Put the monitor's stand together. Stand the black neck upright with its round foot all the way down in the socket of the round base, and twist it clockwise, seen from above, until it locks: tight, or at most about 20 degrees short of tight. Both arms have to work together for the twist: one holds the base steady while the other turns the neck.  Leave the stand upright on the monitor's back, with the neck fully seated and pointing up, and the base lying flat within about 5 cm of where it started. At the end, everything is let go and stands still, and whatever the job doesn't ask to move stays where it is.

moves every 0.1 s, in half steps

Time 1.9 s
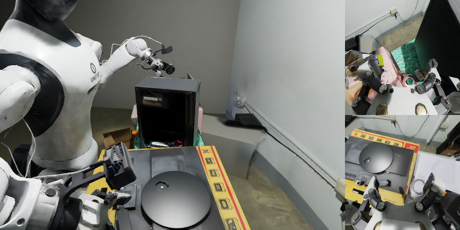C527 R489590307577559525533497406121e376588311 L500584532573560467458502409120e390588535

R512496518491490504492 L502472487500502500489
R525492534483480507492 L504444477500504502489
R522490532483482507495e518444454 L504446481502504500493e498448543
R518494531483482507491e516438454 L505450475502506502487e493434548
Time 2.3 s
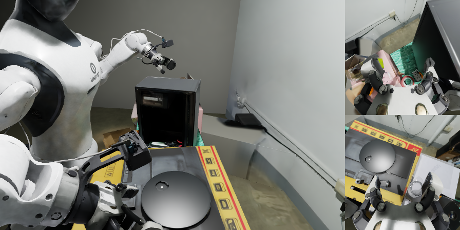C527 R494588312572565526543489410112e379581304 L501575528572560465456500410107e391582540

R519498535481478510491 L501454465502510508488
R516498530485480507494 L503458471501508504493
R513498528483482507491 L506460468501508504487e511440535
R514498532481478508492 L508454456501512506488e516422540
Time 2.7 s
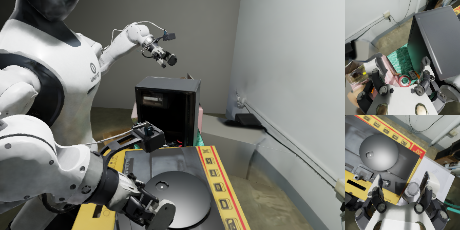C527 R498587320562573528559480422099e386569297 L502564519565563459448498415088e395569548

R511498526485482507495 L504468467503512507493
R510500522485482507490e526444477 L505472462501510506487
R510502529481478510491e532436478 L509468449500512508487
R505504524483482507495 L507472454501512506492e522442520
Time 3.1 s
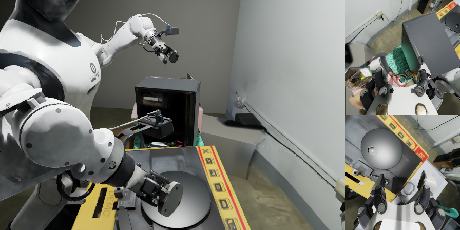C527 R500586324556578528568476431090e391560293 L503559511559566454442495419075e399559553

R502506520483482507491 L507478454501510504487e519444515
R503506524481478510491 L507484442499512506489
R502506520483482507494 L507486452501510506493
R497510517483482507491 L509490449501510506488
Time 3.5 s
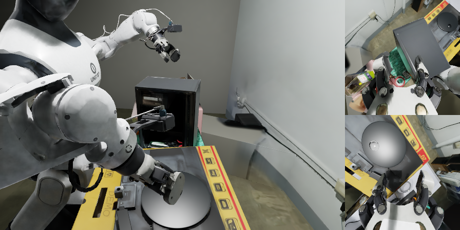C527 R500587328548584525578472444080e397552291 L504555500553568449436493423061e404549555

R494512522481478510491 L510490437499512506489
R495510517485482507495 L507494450501510506494
R494510511487488507495 L507498462501506504493
R492512512487488507495 L507498460501506504494
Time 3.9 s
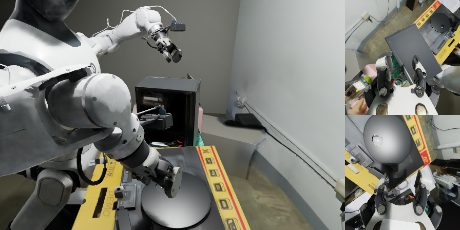C527 R500589332541589520586470458070e402545291 L506554488547570446431490428048e411539556

R492512514487484507493 L506500458501508504491
R492512512487484507495 L506500458501508504494
R486516513483482507489 L508506448499508506487
R482520514479478508491 L510508435499510506490
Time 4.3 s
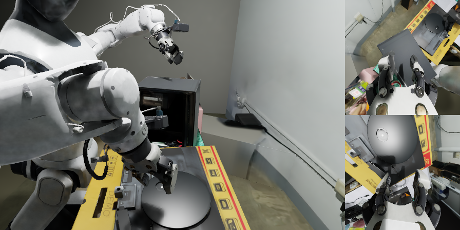C527 R498591335535592516591470471060e406540291 L508553479542570443428488432036e416532555

R484518513483482507495 L506508448501510506494
R481520510483482507500 L506510448501510506489
R476524511481476510500 L509512439499510506490
R480520510485482509500 L507514450501508506495
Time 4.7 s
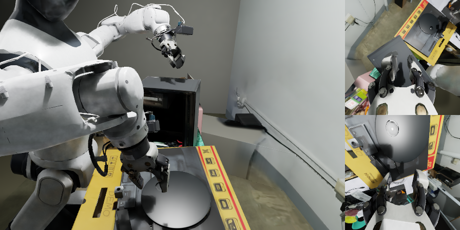C527 R495594337528596509596473488058e409536292 L509555467535572440423485437024e424522551

R477522506483482507500 L507516450501508506490
R471528506479478508500 L508518437499510506491
R475526507483482507500 L507518450501508506494
R472526505483480509500 L507518450501508504492
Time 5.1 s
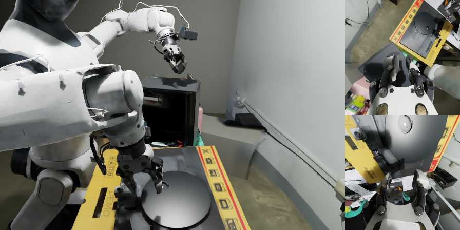C527 R489599339522598499597478506058e412533293 L511558455529573438420482443011e433515546

R464532503481476510500 L511518439499510504493
R468528502485482507500e507474507 L507518450501508506500
R465530500485482507500e507470507 L507520452501508504492
R467526496481482508500 L508520446499508504493
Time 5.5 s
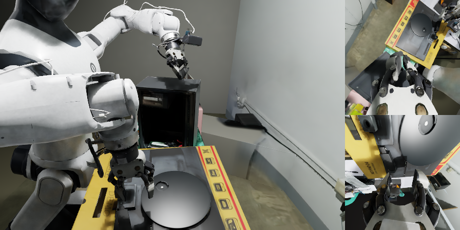C527 R483605339517598490596485522058e414529294 L513562443522573436417479448000e441511540

R465526500485482509500 L505522450501508506500
R482516499491490504500 L505512473
R482516499493492503500 L504510479
R479518496491490504500e505474507 L503510475498504502500
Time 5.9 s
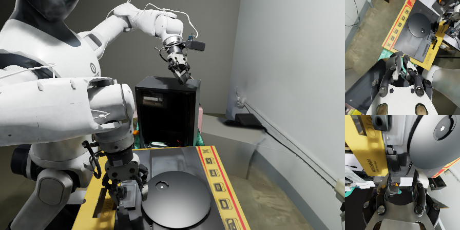C527 R479609339515598485595490530058e416527295 L513565437519574435416478450000e446509535

R477518498493490505500e506468509 L501512475
R485512495493492503500 L504508481
R489510496494494501500 L503506483500502502500
R488508500496496501500 L503506485
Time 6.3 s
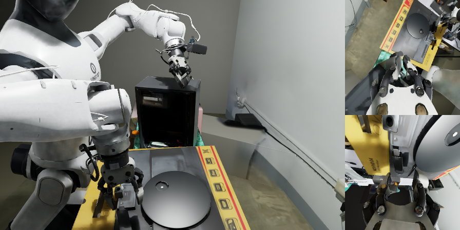C527 R477610339515597482594492534058e417524296 L514566434517574435416477451000e449508532

R488508500496496503500e506474509 L502506489
R492508500e507468513 L500504490498502500500
R493504495496496501500 L502504489
R491506498496496501500 L502504489
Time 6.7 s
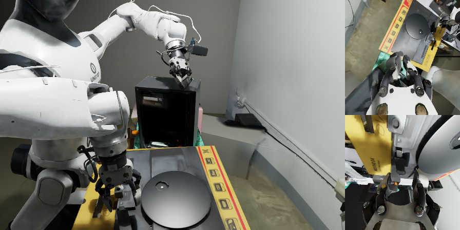C527 R475612338514597481593494536058e417521297 L514567432516574435415477452000e450508531

R492506500 L500504492500502502500
R496504499e505484507 L501502496
Re505484507
hold
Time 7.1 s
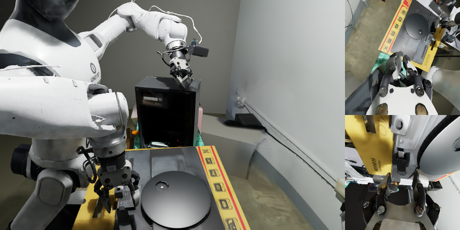C527 R474612338514597480593494537058e418519298 L514567432516574435415476453000e451508530

hold
hold
R496520503502498502500
R494536503503498504500
R491538504505500505500
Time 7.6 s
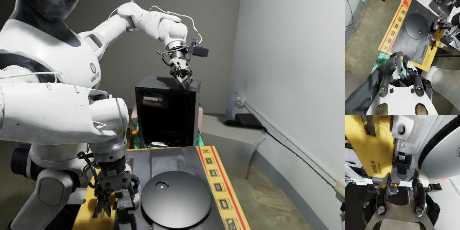C527 R474617339513597481592495538058e419520298 L514567432515574435415476453000e451508530

R496520501
R498518500502502502489e512484510
R500520500500502500489e517478513
R499518494498500500493
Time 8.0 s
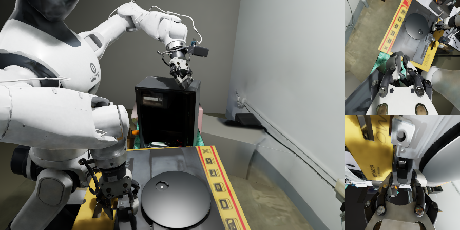C527 R474621339513598482592495538048e421519299 L514567432515574435415476453000e451508530

R498516498
R498514498e512490508
R498512500e514484511
R499510496
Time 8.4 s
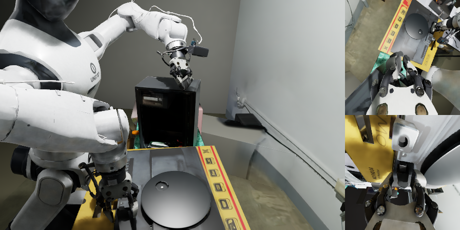C527 R473623339513598483592495538047e423518300 L514567432515574435415476453000e451508530

R502512498
R500510498
R500504498500500502460
R502502500500500500460e510482512
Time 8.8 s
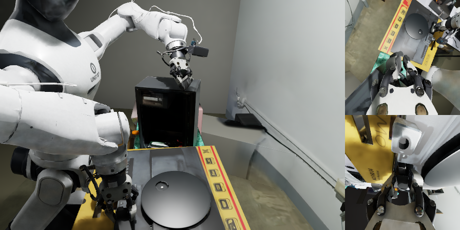C527 R473625339512598483592495538032e424518300 L514567432515574435415476453000e451508530

R502502500500500500468e510482512
R499502496498500500470
R499502496498500500470
R498502498500500500470
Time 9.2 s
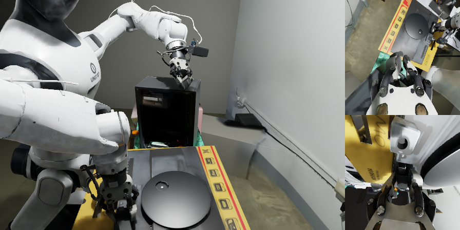C527 R473625339513598483592495538031e425517301 L514567432515574435415476453000e451508530

hold
hold
hold
hold
R500472502507502507490 L503506483
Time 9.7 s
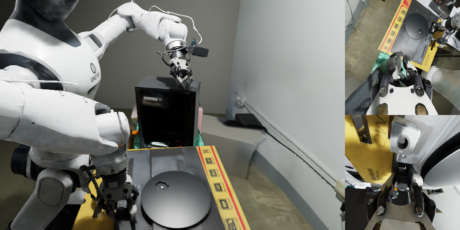C527 R473624339511598484592496538031e424516301 L514567431515574435415476453000e451508530

R500442502512504512490 L506512466500504500500
R515446501509504502490 L503510471
R515458503516506507490 L505512471500502502500
R505460507528508517490e476478505 L507514460498504502500
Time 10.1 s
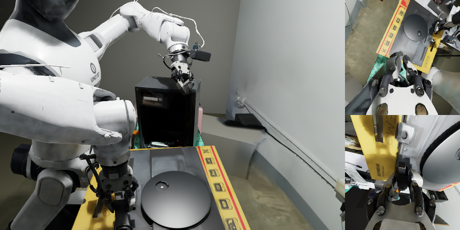C527 R472615341500600496594501535031e418513301 L515570424513574434414475455000e456508525

R515462501524510510490e485462517 L505514464
R513470495514508508490 L505512475
R510476498512508508490 L506510478500502502500
R509478496512508508490 L504510477
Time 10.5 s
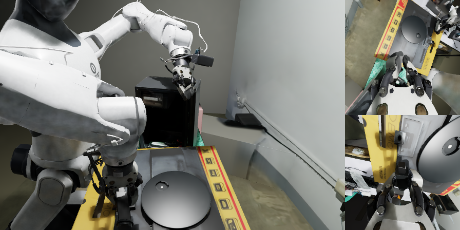C527 R474610342493599510595504530031e418505305 L516572419511574434413474457000e460509520

R507480497512508508490e511446545 L504512479
R507480497511508506490 L504512479500502500500
R510480498513508506490 L504512479
R510480500513508506490e513468534 L504510479498502502500
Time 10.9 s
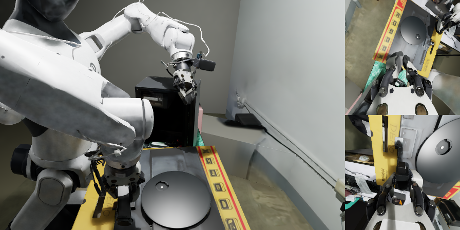C527 R474607343488597522597506525031e420498312 L517575414509574434413473458000e462509516

R513476502518512507490 L507516470498504502500
R513472506526514509490 L507522462
R517474505530518508490e521486524 L506528458500504502500
R519476504528520509490e520492519 L507530460500504502500
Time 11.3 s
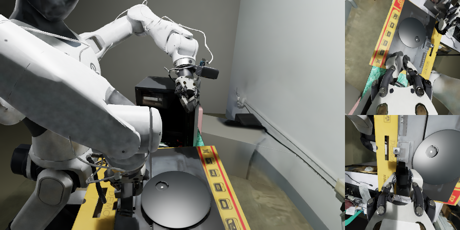C527 R477602345486589543598508516031e423495316 L518579407506574433412472461000e467512510

R520480506527518505490 L507530462500504502500
R518484511529518503490 L507528462500504502500
R519486515531520500490e504512489 L509530462498504502500
R521486514530520498490e507508497 L507532462498504502500
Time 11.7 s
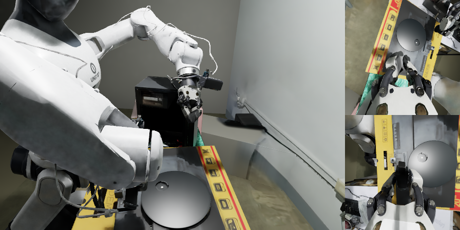C527 R481599349493576565600507503031e424499312 L519586398502574433412470464000e472516501

R521490512529520494490 L505534464500504502500
R521494514531520492490 L505532462500504502500
R521494516533520492490e504518487 L507532464500504502500
R524494518532518488490e511516492 L508534466500504502500
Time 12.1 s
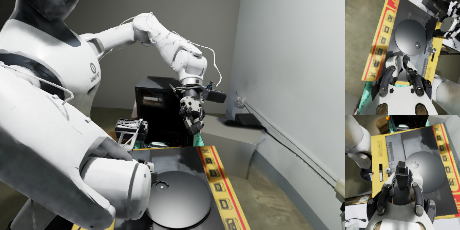C527 R485598352506560580600502491031e423503309 L520592391499574433411468467000e474520494

R519500513528516488490 L508536468500504502500
R519500515530516486490 L506538468500504502500
R519500515531514482490 L506538468500504502500
R518500517531514482490e494548471 L504538469498504502500
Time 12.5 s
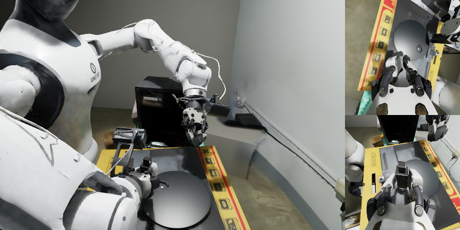C527 R489598355521541589598494480031e422511303 L521599384495574433411467470000e476526485

R510500510518508488490e502524487 L505524483
R508500509514504489490 L505522485500502500500e500502469
R512496510518504486490 L507522482e499502464
R512500508518506486490 L505524485502502500500
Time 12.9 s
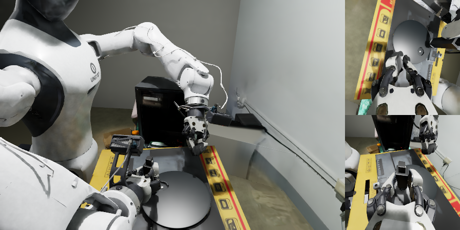C527 R491599358528527592596489474031e422518300 L521604380494573432410466471000e477529479

R509498504511504492490 L505514493
R507498507509502492490 L503514493
R509496506508502490490 L502514491500502500500e498500478
R507498507509502492490 L500514492e497498474
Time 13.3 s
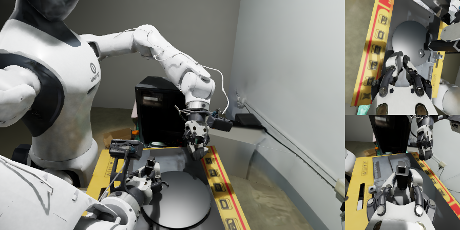C527 R492599359531520593595486471031e422523297 L521607378492573432411465473000e477530476

R507498505507500493490 L506510497
R507498505507500493490 L507506497
R507498505507502493490 L505506495
R505498505507502495490 L503510495500502500500
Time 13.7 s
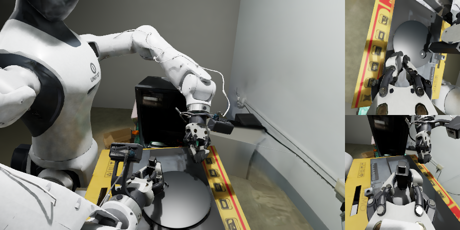C527 R493600360533514593594484469031e422527297 L522608377492573432410465473000e476531473

R505496503505500495490 L501510496
R504496501 L502508498e497496484
R504496501 Le498492488
R502494502 L505500503
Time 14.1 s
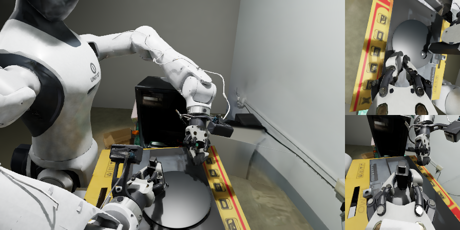C527 R494600360533513593594483469031e422528296 L522610376491573433410465474000e476531471

R502494502e495504497 L505496503
R502494502e495504497 L504496501
R502492502 L504498501
R502494500
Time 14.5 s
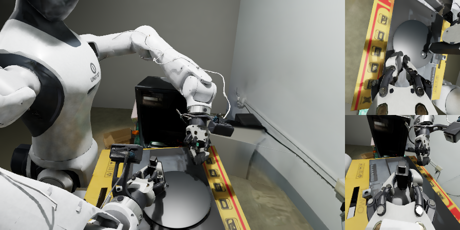C527 R494599360533512594593483469031e422528296 L522609376492573433410465473000e476531471

hold
hold
hold
R505504517500506500490 L499510496
R508510533500510500490 L498518490
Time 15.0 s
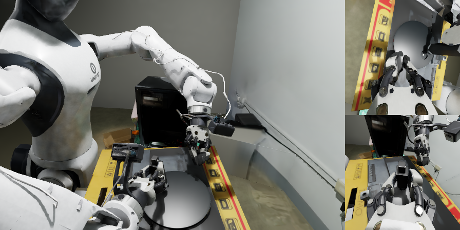C527 R495600362536513592592482467031e422529296 L523610376492573432410466473000e476532471

R503514536 L493528487
R501522528 L495528487
R501524516 L496528489
R499520506 L496528489
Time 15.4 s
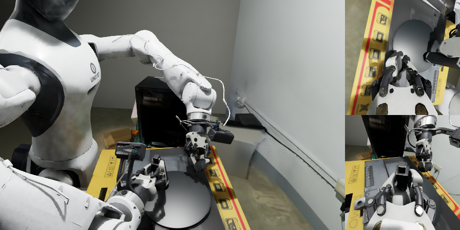C527 R496603367537512592592482465031e425531296 L522615373492573432410466473000e476535468

R500512500 L495520493e496504478
R500510500 L496516499e495500483
R500512500 L501516504
R500510500 L502510502
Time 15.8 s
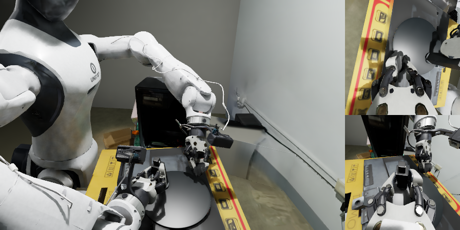C527 R496606366537512592592482465031e426532297 L522617373492573432410466473000e475536465

R500508500 L498512498
R500508500 L496514499
R500510500 L496516501
R500506500 L498514502
